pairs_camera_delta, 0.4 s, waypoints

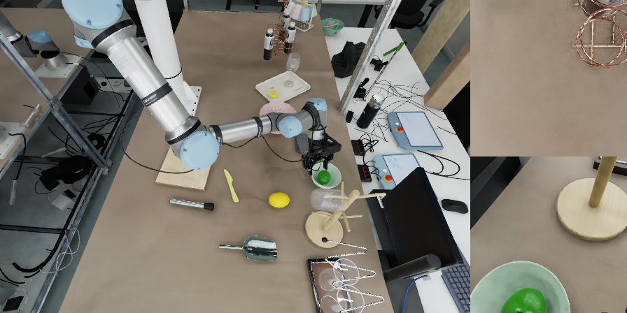R 365 64 1066, 18 84 51, -93 32 -19, 74. L 149 -1101 1773, -5 54 84, 5 84 -54, 88. Camera 1026, -1 -58 -82

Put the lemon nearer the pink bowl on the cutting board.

R: position x=-165 y=+58 z=-15 rotation rx=-4.5 ry=-16.6 rz=-31.4 grip=+10
